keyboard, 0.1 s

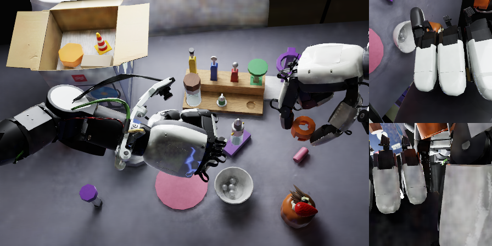R 146 575 287, -53 48 -70, 80 0 -61, 32, tips 40 99 68, 43 42 73, 22 73 5, 37 71 -9, 48 71 -25. L -21 619 319, 13 96 26, 85 3 -52, 76, tips 41 -122 73, 41 -22 78, 22 -72 11, 34 -72 -3, 47 -70 -18. Camera 712, -7 88 47, 100 8 0

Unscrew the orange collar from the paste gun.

R> d13 r2 s7 x9 L> d2 r5 s1 k2 q2 x12 thumb 0 2 0 index 0 -2 0
